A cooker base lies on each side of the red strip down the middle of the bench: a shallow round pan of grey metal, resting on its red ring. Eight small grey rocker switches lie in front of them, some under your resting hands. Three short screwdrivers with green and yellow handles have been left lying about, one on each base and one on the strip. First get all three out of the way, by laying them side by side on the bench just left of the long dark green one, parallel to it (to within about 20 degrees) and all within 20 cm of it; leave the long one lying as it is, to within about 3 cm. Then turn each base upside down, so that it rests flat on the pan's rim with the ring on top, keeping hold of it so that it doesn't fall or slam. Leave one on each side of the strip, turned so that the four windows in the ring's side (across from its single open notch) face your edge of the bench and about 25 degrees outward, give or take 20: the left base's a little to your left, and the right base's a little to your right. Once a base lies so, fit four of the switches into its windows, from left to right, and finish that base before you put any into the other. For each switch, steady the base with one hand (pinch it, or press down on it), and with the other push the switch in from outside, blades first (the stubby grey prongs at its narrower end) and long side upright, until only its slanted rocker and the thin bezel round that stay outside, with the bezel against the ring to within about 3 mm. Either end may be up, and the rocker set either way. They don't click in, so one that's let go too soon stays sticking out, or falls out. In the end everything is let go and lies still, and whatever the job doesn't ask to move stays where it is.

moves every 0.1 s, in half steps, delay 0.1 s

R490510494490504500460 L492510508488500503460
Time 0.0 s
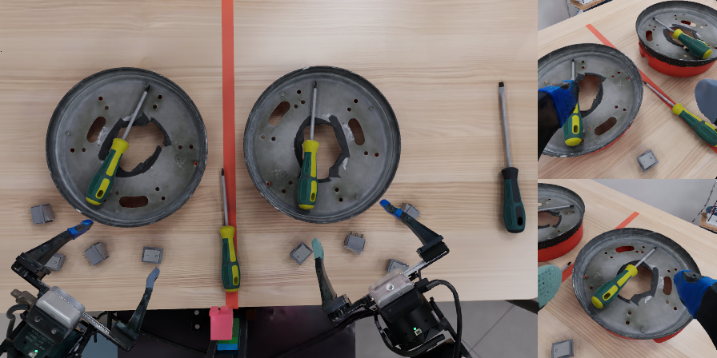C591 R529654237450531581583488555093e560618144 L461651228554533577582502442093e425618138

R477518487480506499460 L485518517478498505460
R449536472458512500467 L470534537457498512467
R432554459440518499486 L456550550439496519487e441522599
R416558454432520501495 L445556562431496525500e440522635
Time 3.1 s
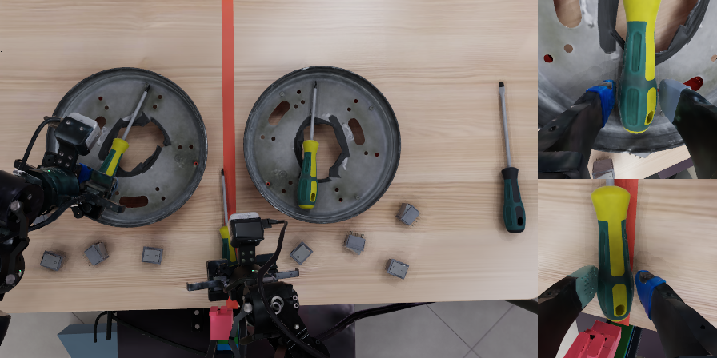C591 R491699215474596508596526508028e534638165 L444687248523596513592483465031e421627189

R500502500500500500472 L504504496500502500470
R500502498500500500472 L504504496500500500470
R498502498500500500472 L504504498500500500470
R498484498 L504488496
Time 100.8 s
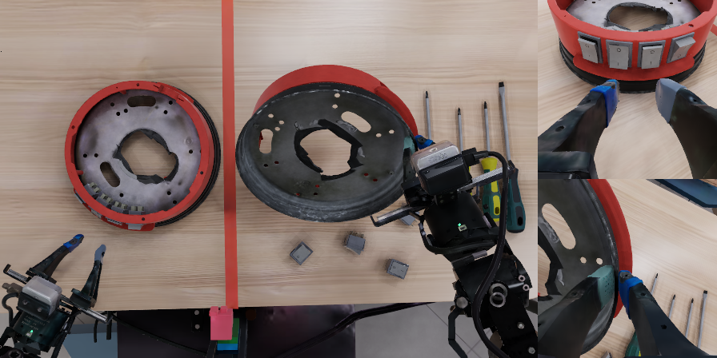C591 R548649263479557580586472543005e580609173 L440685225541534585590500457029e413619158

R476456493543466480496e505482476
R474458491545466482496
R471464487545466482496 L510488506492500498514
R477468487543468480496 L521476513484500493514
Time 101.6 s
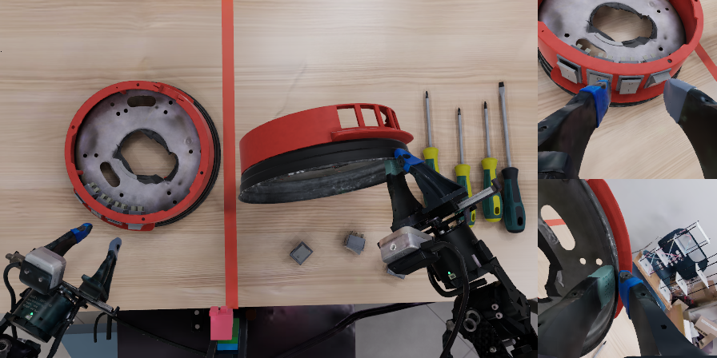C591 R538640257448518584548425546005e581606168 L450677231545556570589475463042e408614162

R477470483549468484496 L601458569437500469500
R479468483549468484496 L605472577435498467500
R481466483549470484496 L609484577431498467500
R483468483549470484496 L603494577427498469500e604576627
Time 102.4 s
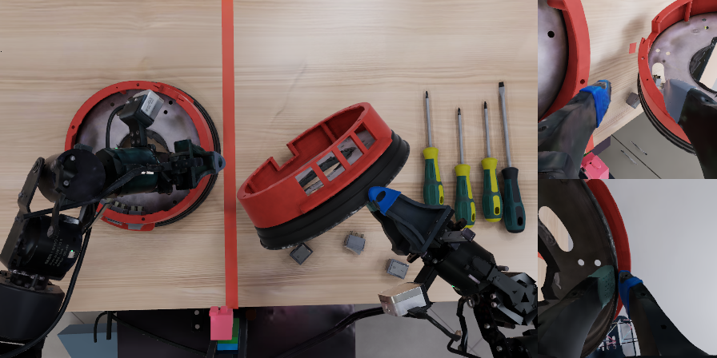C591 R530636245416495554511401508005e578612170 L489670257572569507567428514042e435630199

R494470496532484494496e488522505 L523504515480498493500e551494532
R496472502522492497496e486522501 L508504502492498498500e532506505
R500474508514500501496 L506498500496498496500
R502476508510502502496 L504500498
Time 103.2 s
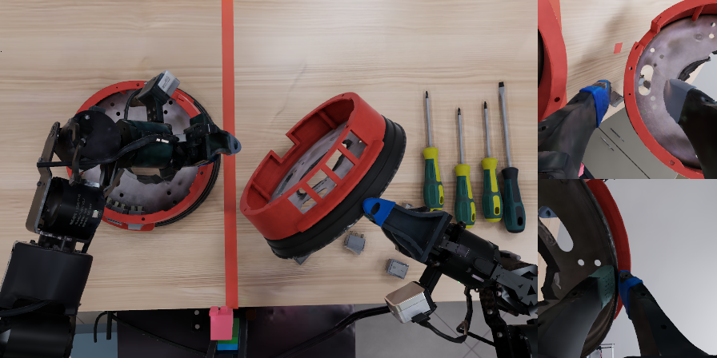C591 R529635243411493545506400495005e576615171 L491671259574567501565427522042e442628206

R502482506506502502496
R500488504
R500496502
hold
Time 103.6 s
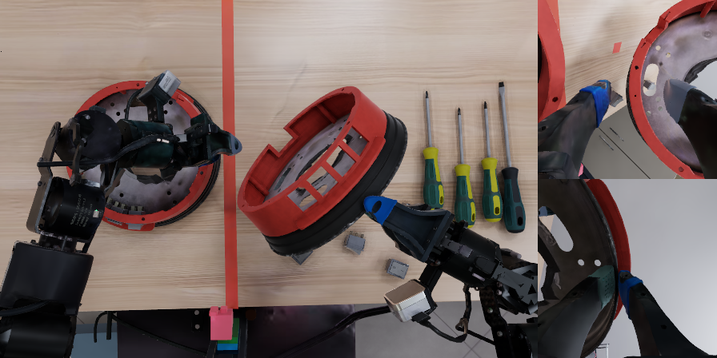C591 R529633244411491545507400493005e576615171 L491671259574567501565427522042e443629206

hold
L510506494498502498500
L519514487494504496500
L531522475490506496500
L538528466488504495500
L538522468492504498500e527518483
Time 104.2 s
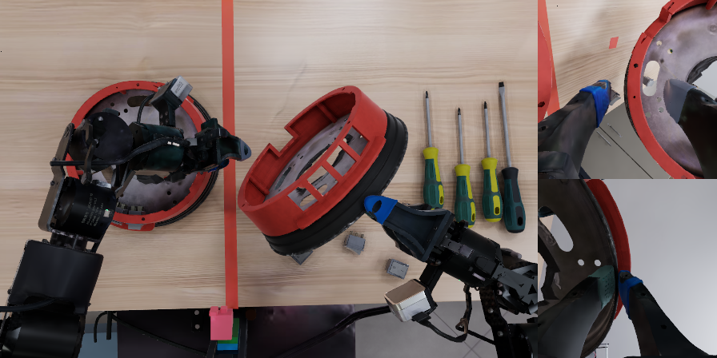C591 R529633244411491545507400493005e576615171 L497673255576564495563426523042e446629205

L529522469e523520479
L519510483
L513506489
L504504496500498500460
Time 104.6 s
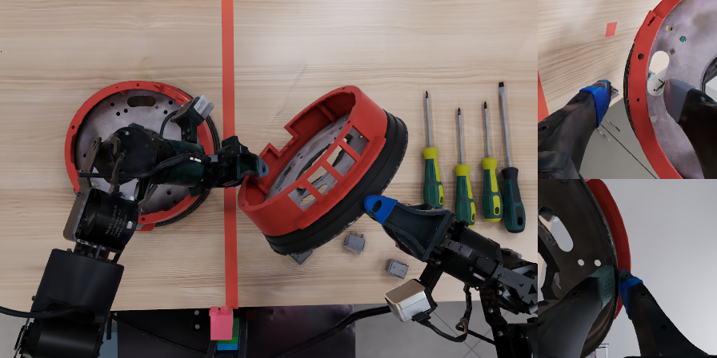C591 R529633244411491545507400493005e576615171 L501677251576564493564427524042e449632203

L502502498500498500460
L500502500500498500472
L500502500500500500488
L500500500500500500488
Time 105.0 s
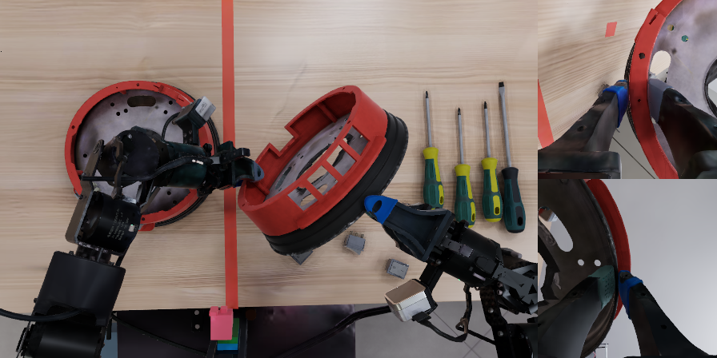C591 R529633244411490545507401493005e576615171 L502677250576564493564427524013e449632202

L500500500500500500488
R500500500500500500530
R500500500500500500530
R500504498498500500522
R500510496 L502496498
R500510496 L504494502
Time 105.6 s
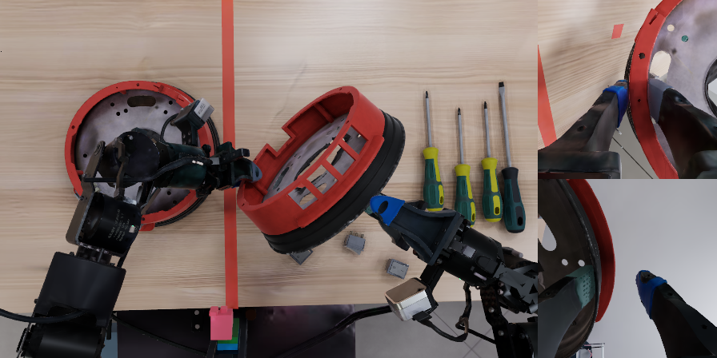C591 R529631244412489545508401491034e576615172 L501678250575566494565428525013e449632202

R500508498 L504494502
R500508498 L502492502
R500506498 L502494502
R500504498 L502494504
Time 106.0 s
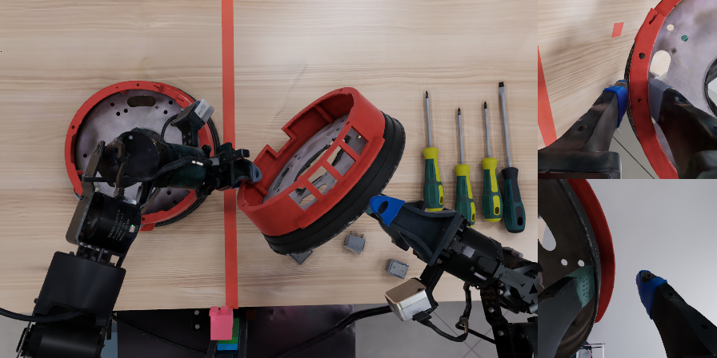C591 R529631244412489545508401491034e576615171 L501678250575565493565428525013e449632202

R504506494 L502496504
R508506492 L502496502
R525512479e493506480 L500498506504500502490
R542518464498502500500e493504470 L498498508508502506490
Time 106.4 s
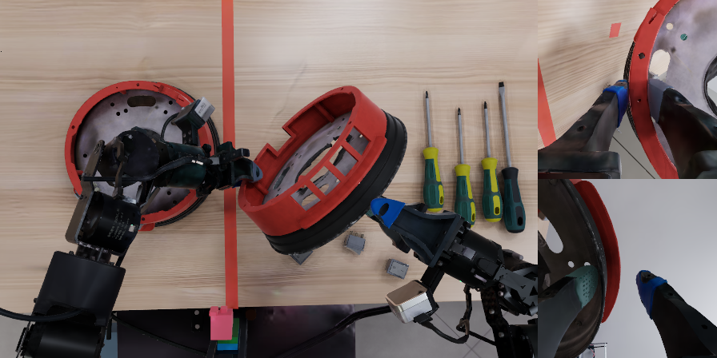C591 R531632243411489544508401491034e576614169 L501678250576565493564427524013e449632202

R558536449480516505500 L493498520519506515490
R567550435465524510500 L491496528529508521490
R559556435445534513500 L490492538537510528490
R551554442433544517500e492452416 L490490542541512532490
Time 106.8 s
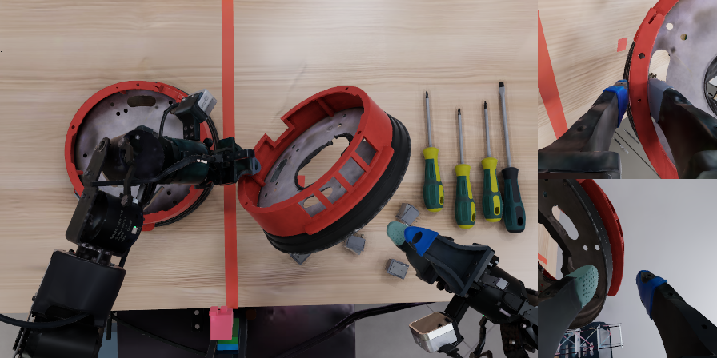C591 R543638234420494560514401508034e576610159 L500677255566575501575434508013e448631203

R528538459427546521500e490442419 L492490542543512532490
R515524475427550521500 L492488542543512532490
R503512482429548521500 L496490538543512532490
R499510482429548523500 L498492538545512532490
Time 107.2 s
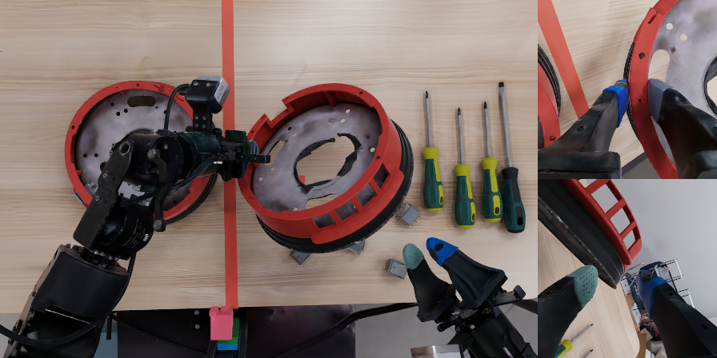C591 R548643231445519581538419544034e574601147 L499676262549585518587453484013e447630204

R499508484429548523500e465472444 L500494536545512532490e492492510
R497506486429548521500e458496450 L502496534545510532490e494492510
R502502492435550521500 L505498532546512534490
R498502494439548521500 L507498528546512534490
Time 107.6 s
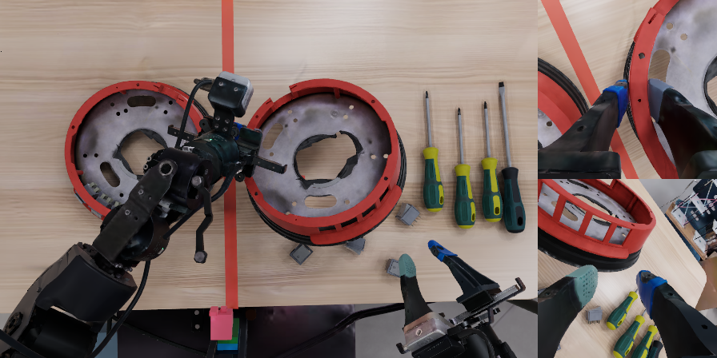C591 R549647229469555577568456559034e570597140 L499676267533586540592481466013e447630206

R499534482443544517500e492540508 L513504523541510528490
R495558476447538516500e495550516 L519506521539510524490
R495580470453538518500 L513516515529508519490
R499592468457536516500 L506524510521504515490
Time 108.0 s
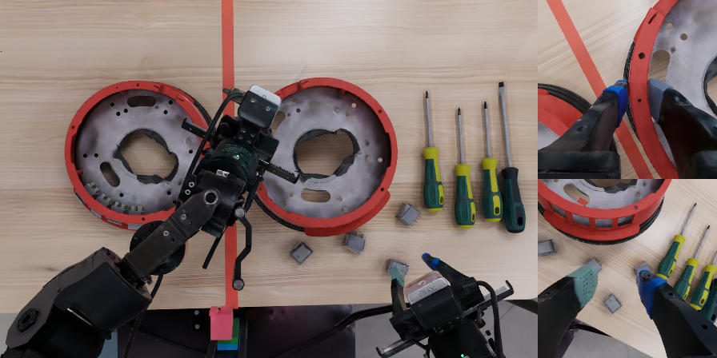C591 R550658223482581557588487546034e569602141 L502678270523580556590505456013e449630205

R499576472467524512500 L500520510514500509490
R501550486480516507500 L500514508510498504490
R502522498492508502500 L500502510508500502490
R500508502 L502496508508500500490
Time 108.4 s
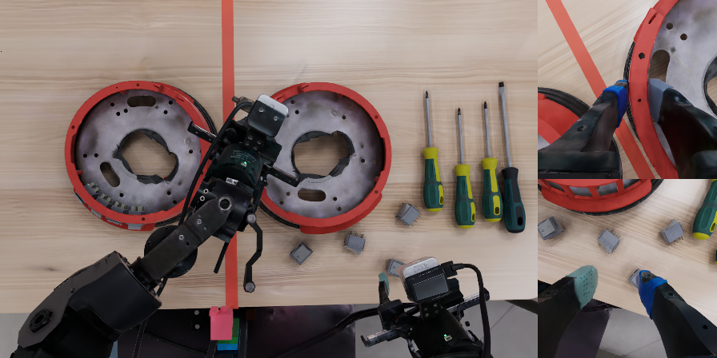C591 R550670217484589544594500535034e569606144 L501683270520579558590509457013e451631205

R500500504 L502492510508500500490
L502492510508500500490
L502492510508500500490
L502492510508500500490
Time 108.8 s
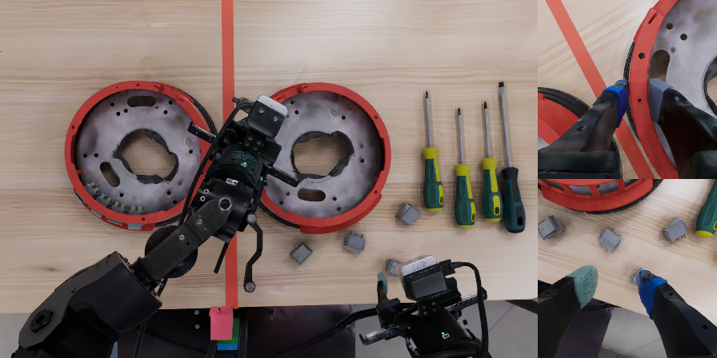C591 R550670218484588544594500535034e569607144 L502682270520578559590509457013e451631205

L500494506
L500498504
L502498502
hold
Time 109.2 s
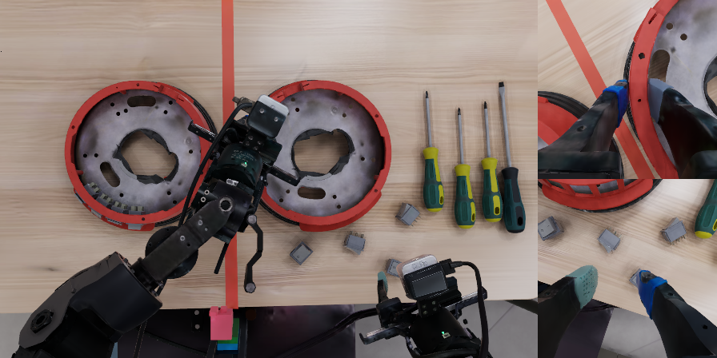C591 R550670218484588544594500535034e570607144 L502682271520577561589511456013e451631204

hold
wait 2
R504506498492490494508 L498506502
R508512496486482489508 L498514502496500500490
R514524499477462475505 L498520502
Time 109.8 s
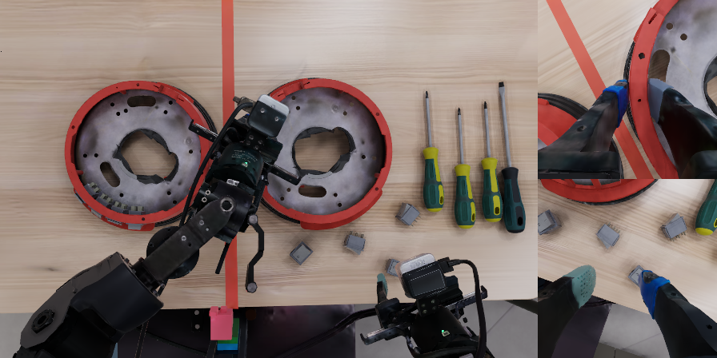C591 R551672217485591538592498540041e572607149 L501683272520577561590511457013e452631204

R520534495468444464500 L500522500494502500490
R526534501464434458500 L500518500
R532532507464432456500 L500518498
R531528513466434458500 L500514496
